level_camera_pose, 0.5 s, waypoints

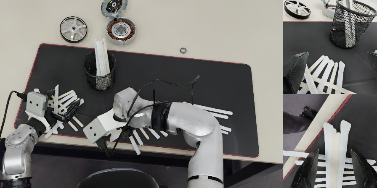R -7 842 279, -8 99 -6, -55 1 84, 47. L -162 797 350, 50 26 83, 86 -22 -45, 82. Camera 861, 5 91 42, 100 -6 0
R498711320492599494445501584047 L459699337550526583586478455082

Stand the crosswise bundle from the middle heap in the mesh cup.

R498712320492599494445501584048
